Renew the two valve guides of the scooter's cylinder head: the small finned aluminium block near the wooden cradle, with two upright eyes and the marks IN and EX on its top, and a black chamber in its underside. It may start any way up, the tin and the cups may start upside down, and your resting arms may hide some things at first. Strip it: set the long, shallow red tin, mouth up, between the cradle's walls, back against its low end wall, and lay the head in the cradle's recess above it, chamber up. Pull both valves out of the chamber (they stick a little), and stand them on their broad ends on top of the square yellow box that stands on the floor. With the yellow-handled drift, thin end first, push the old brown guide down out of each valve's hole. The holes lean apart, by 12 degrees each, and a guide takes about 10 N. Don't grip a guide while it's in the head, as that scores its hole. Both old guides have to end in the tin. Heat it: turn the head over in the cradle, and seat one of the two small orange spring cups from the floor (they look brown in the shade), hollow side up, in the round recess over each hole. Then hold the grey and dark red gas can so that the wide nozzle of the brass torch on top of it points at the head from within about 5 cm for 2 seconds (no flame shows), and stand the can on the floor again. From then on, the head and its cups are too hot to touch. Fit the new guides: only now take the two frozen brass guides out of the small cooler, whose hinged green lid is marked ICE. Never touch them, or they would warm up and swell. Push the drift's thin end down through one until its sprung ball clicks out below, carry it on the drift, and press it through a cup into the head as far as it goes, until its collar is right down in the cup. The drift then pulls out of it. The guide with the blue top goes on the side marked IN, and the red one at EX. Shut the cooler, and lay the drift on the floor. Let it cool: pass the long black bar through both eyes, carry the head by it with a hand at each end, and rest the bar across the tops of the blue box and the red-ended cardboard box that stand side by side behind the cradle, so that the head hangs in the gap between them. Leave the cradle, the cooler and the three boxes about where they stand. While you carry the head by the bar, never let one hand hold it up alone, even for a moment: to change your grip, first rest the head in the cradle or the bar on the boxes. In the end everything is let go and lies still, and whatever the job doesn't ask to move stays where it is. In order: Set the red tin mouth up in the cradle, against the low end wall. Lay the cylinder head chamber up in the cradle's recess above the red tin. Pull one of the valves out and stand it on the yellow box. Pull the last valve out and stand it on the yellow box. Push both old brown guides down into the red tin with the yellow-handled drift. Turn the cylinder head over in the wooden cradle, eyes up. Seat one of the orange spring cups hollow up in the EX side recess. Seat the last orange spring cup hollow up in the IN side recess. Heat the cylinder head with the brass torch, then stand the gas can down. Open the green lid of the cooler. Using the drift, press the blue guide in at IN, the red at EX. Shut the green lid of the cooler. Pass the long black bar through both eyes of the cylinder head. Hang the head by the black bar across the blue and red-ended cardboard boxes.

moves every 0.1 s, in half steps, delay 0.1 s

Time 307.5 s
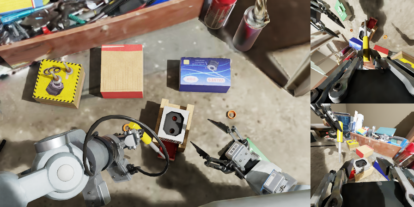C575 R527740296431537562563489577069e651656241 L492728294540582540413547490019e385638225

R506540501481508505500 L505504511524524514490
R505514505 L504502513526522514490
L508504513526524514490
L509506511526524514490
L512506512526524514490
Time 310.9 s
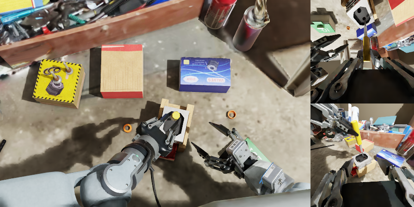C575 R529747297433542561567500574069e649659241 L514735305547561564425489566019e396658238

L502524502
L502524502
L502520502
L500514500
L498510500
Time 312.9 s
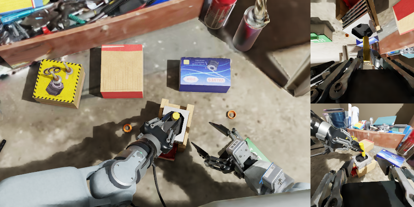C575 R529747297433542561567500574069e649659241 L515755310547561564425489566019e401665240

L496442485
L496416483
L500412484
L500410486
L502410484e477470477
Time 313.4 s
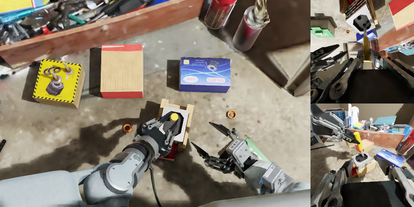C575 R529747297433542561567500574069e649659241 L514741306547562563425489566019e397660238

L503442492e487484480
L505476497
hold
hold
hold
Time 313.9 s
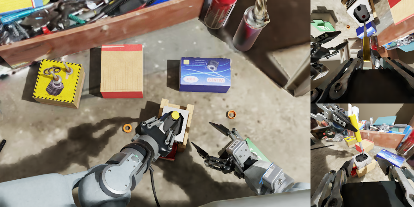C575 R529747297433542561567500574069e649659241 L514731305547561563425489566019e396659237

hold
L503500505488494502490
L504500513475486505490
L511486526477482505490
L508486529477482505490
L507488519488490502490
L503488523492492501490
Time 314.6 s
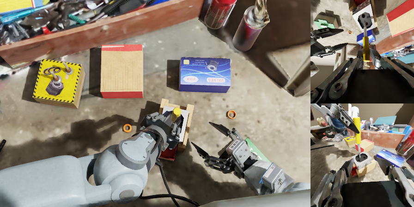C575 R529747297433542561567500574069e649659241 L515732306537575554418499557019e401663242

L500500514483488504490e520504545
L503494523485488504490e521498553
L503494525485490506490
L501498520481488505490
L501494524487488504490
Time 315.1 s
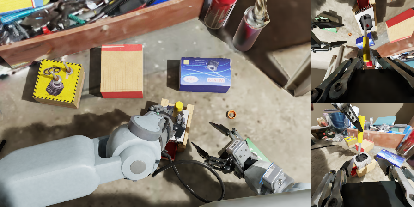C575 R529747297433542561567500574069e649659241 L515732308530584544413505549019e405665251

L499494520495494503490e509484538
L499498510e498478526
L497498508
hold
hold
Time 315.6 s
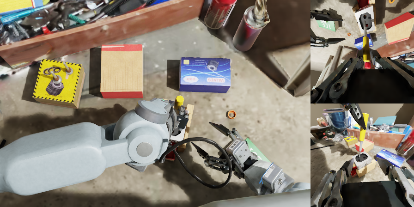C575 R529747297433542561567500574069e649659241 L515731311527587542411505546019e408664256

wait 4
L497508495502498498490
L491516491504496499490
L492526485
L500526486e495488507
L499526492e496484514
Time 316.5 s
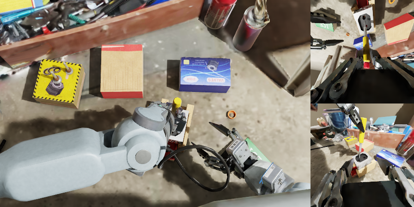C575 R529747297433542561567500574069e649659241 L514734310527586544410505544019e407664255

L495524495
L497522495
L497518495
L499514494
L501510496
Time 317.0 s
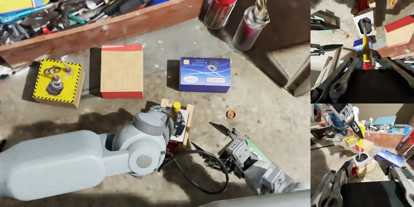C575 R529747297433542561567500574069e649659241 L514739309527586544410505544019e407663256

L501508496e499490510
L501506496e499488510
L500504500
L500506500
L500514498
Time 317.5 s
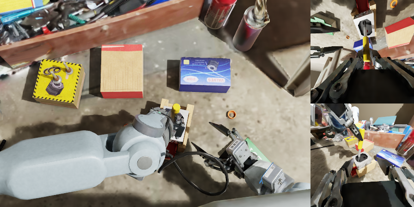C575 R529747297433542561567500574069e649659241 L514741309527586544410505544019e407662257

L499520496
L498538488
L498550488
L495546489
L495536491
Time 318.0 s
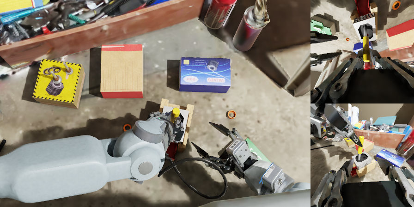C575 R529747297433542561567500574069e649659241 L514748307527585544411505544019e408664256

L497528494
L497526492
L497526492
L495530489
L498486500
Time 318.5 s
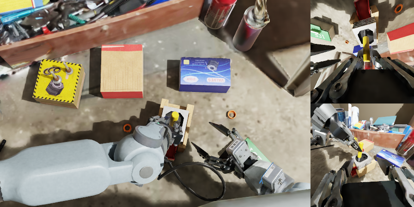C575 R529747297433542561567500574069e649659241 L514754306527585545410505544019e408665255

L503442510
L505414519
L507412519
L507412521
L507410521
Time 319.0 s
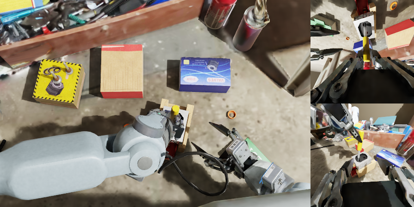C575 R529747297433542561567500574069e649659241 L514741308526586543410505544019e407662257

L504442517
L505476509
hold
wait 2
L490500511488490496490
L481500524477480493490
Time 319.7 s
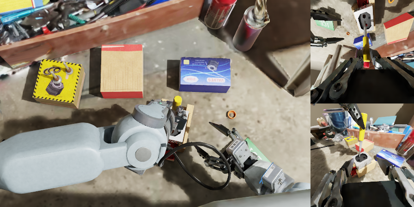C575 R529747297433542561567500574069e649659241 L514732310527587542410507543019e406659260

L472494544477474491490
L471494546477474491490
L473498533475472492490e496478516
L474496527477472493490e496478516
L476496515477474493490
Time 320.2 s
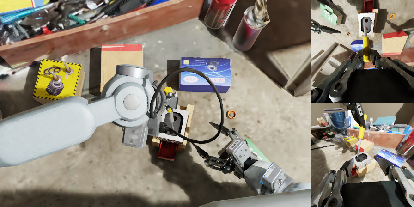C575 R529747297433542561567500574069e649659241 L509732315527593526404522519019e406656262

L475500505475474492490
L476498497475474492490
L479498489475472492490
L480498485475472490490
L480500481475474490490
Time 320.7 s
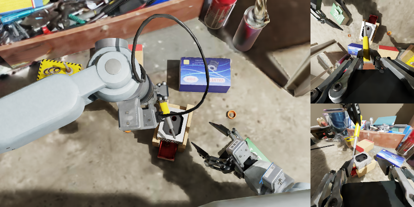C575 R529747297433542561567500574069e649659241 L505731313530595510405531491019e404654261

L479504477473474492490
L481502477473474492490
L481502477473474492490
L479502477473474492490
L479502477473474492490e482484483
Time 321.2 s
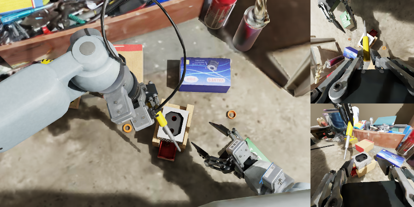C575 R529747297433542561567500574069e649659241 L501731305538592492414532460019e400653257

L479502477475472492490e482482483
L481504479475472492490
L481504477473474492490
L482516473473474492490
L480524469473474492490
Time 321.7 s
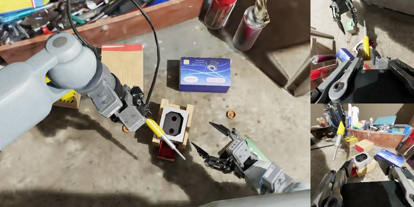C575 R529747297433542561567500574069e649659241 L497732299548586482428527436019e397651252

L485544462475476492490
L487560462477478493490
L489556462480484495490
L489558466484488498490
L494562469488488496490
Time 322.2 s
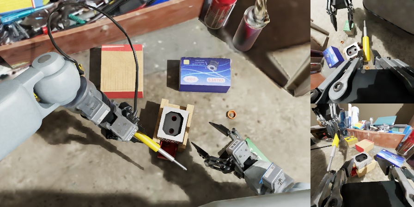C575 R529747297433542561567500574069e649659241 L495742291556579475442517421019e396653246

L495572463486488496490
L496548471490492499490
L497546475492492499490
L499556476492492497490
L495572463488492496490
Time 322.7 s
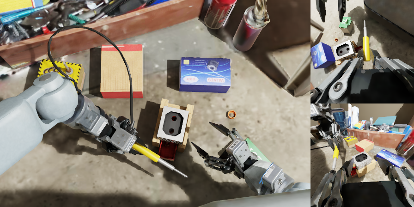C575 R529747297433542561567500574069e649659241 L494757284561575474449511415019e397658242

L493548475492494499490
L493548475492492499490
L498556473490490497490
L495572461486490496490
L495548475492494499490
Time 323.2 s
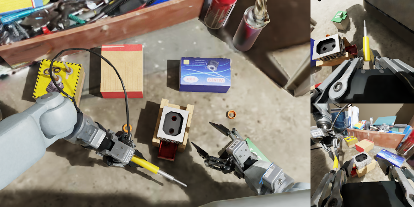C575 R529747297433542561567500574069e649659241 L494769278565571473455507411019e400663241

L495548477494494499490
L497558477492492497490
L495568467490492499490
L493550477492494499490
L496540487e519526491
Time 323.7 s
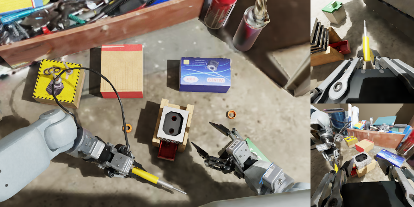C575 R529747297433542561567500574069e649659241 L493782272568568472460502408019e404669240

L497538495e519524493
L499534494
L496528497498498502490
L498522498
L499520496
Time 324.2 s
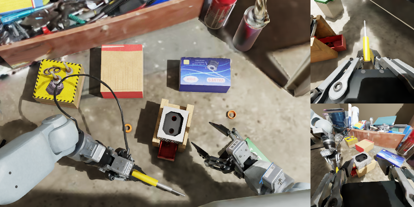C575 R529747297433542561567500574069e649659241 L493790271568568472461500408019e408674240

L499512496
L499512496
L498514498
L500518498
L498514498
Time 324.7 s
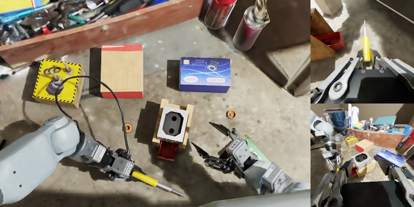C575 R529747297433542561567500574069e649659241 L493793271568568471461500408019e410675240

L499508496
L499504496
L501502496500498500524
L501502496500498500524
L499502496500500500521
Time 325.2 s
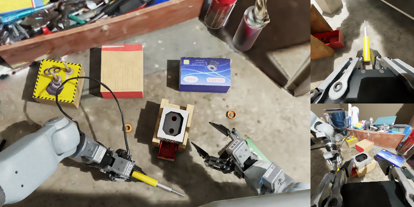C575 R529747297433542561567500574069e649659241 L493794270568568472462500408028e411676240

L500500500500500500506
hold
hold
R495518507498486498532 L494478503
R490536515497470495532 L487456506
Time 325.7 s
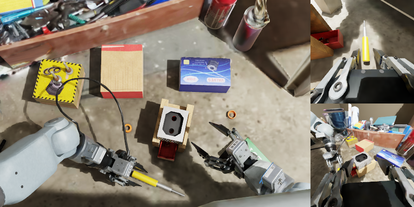C575 R527748296430542557564501577078e649659243 L493793270568568472462500408041e409675240

R496546530499464494523 L482444512
R498544532501466492506 L488444512
R500528526501482494500 L493464507
R497522522501482496500 L499484504
R492526513498476498500 L502496502
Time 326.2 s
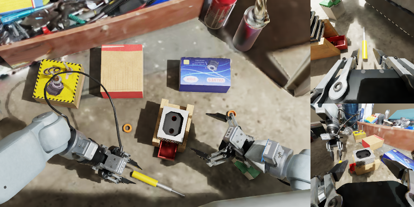C575 R526756299420546539544500590101e648659248 L489784271568568472462500408041e404670238

R497528522501480496500
R500518516500490498500
R497514510500490498500
R495514505498488498500
R497514510500488498500
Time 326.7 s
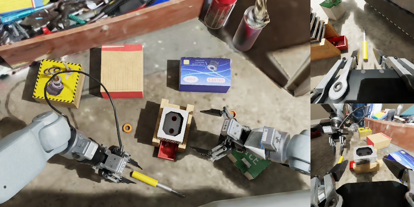C575 R524762302416548525529500596101e645662253 L489784271568568472462500408041e404670238

R499514510500490498500
R497514508498490498500
R495514507498490498500
R497510508500492498500
R499506504
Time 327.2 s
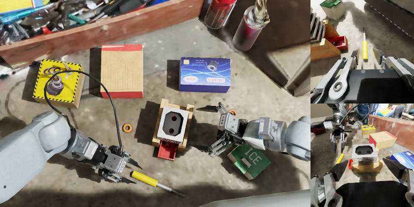C575 R523765303415550518521500598101e643664256 L489784271568568472462500408041e404670238

hold
hold
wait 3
R478512501500504500500
R459522502500506500500
R464518495
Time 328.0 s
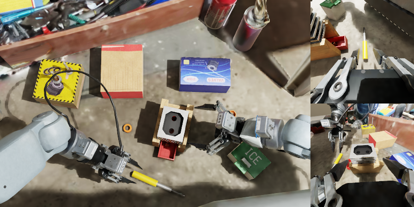C575 R521766305415550519522500598101e641665257 L489784271568568472462500408041e404670238

R478516499
R481520505
R475518507
R481514507
R487512506
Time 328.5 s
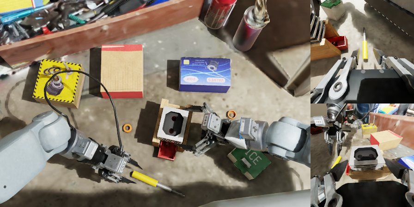C575 R513770305415550519523500597101e636671258 L489784271568568472462500408041e404670238

R492508503
R492508503
R491508505
R489508505
R489508505
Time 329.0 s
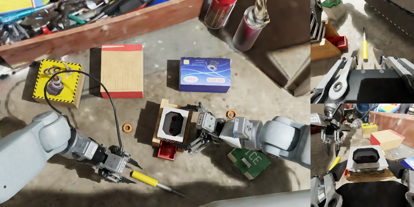C575 R510772306415550520523500597101e634673259 L489784271568568472462500408041e404670238

R492508503
R495506503500502500460
R502504502500502500460
R502502500500500500460
R502502498500500500460
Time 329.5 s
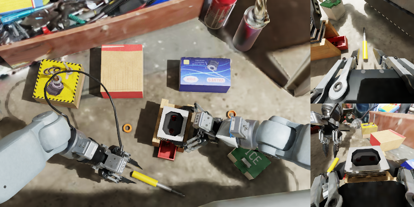C575 R509773306415549520523500597091e632675259 L489784271568568472462500408041e404670238

R502502498500500500460
R502502498498500500460
hold
hold
hold
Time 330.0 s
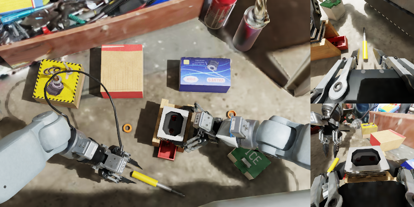C575 R509773306415549520523500597091e632675259 L489784271568568472462500408041e404670238

hold
R502500498
R502498498
R502496498
R500492500
R498488500
R498484500
R496464501
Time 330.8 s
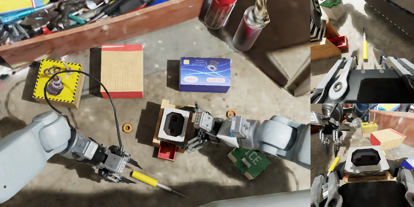C575 R510773306416551519523501597091e633674259 L489784272568568472462500408041e404670238

R494446503
R489432507
R486426514505500505490
R486426514499502506490
R486426512493504509490
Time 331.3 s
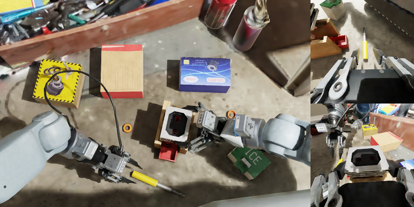C575 R511764304417552519523502597091e638669259 L489784272568568472462500408041e404670238

R484436510482506512490
R486446512472510512490
R486452512468512514490 L503474505497486494540
R488452514468512514490 L507450511496470487540
R490454513468512514490 L503442508496466487540
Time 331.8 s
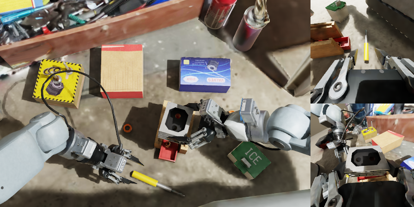C575 R510754304414550512531532590091e641665258 L490779274574564479472500404071e402667235

R490454513468512514490e503502492 L510440503494466485525
R490454513468512514490e501502490 L513438506494466485514
R488456510468512514490 L509442505494466487505
R489456509468510514490 L509440505494466485500
R491458509466510513490 L510440503494466485500
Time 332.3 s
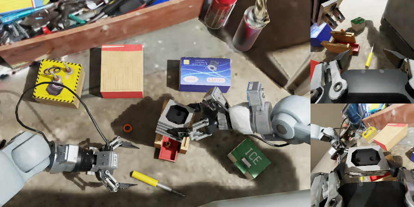C575 R509747304411545506535559573091e641665257 L492765277584555499500497400096e394659225

R494460511466512511490 L510440503494466485500
R494460511466514511490 L512440504494466485500
R493458509466512511490 L512440504494466485500
R491458505466512513490 L512438504494468485500e486466458
R493456509468512514490 L512436504494468485500e489466460
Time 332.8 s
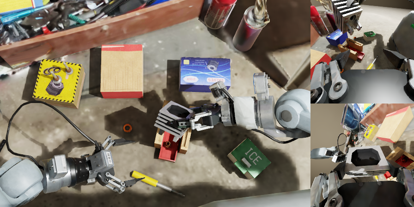C575 R509740304408538501535582545091e642665257 L493750280587544524531490405096e389650215

R495460507468512512490 L511438506496466485500
R493462509466512511490 L512438504496466485500
R493460507466512511490 L512438502494466485500
R493460507466512511490 L512436504492466485500
R493460505466510511490 L514436504492466483500
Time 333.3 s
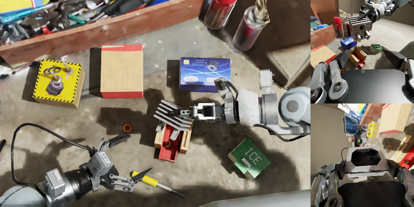C575 R509733304405530500530595511091e642664256 L495735284580535549557481420096e387642208

R491460505466510513490e506484515 L514436504494466483500
R493460507466512513490e508480517 L514438502494466485500
R495464505466512509490 L514438502494466485500
R494462501468510510490 L514440502494470485500
R490468499481504509490 L512462498495482489500
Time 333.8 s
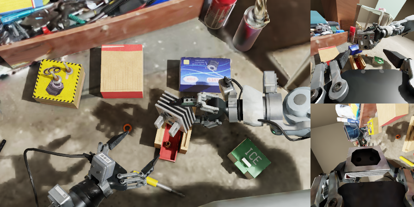C575 R509727305403522502521595476091e644662257 L497719287565528571576470442096e386639205

R492476499487502506490e504486517 L517484508497492494500e508520485
R494480503489504505490e503482521 L520500519498494498500
R495480505491504505490 L517500525
R494478503493502505490 L514500518500496498500
R492480501495500505490 L510500518
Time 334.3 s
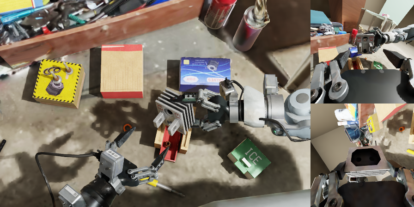C575 R508724304402519503517592464091e645659259 L501716290561527575579465449096e388643203

R494480503495502503490 L508502515
R494482503495502503490e501486518 L506504515500496500500
R494482503495502503490e501484522 L506502515
R494482503495500503490 L506502513
R493482505 L503502510500498500500
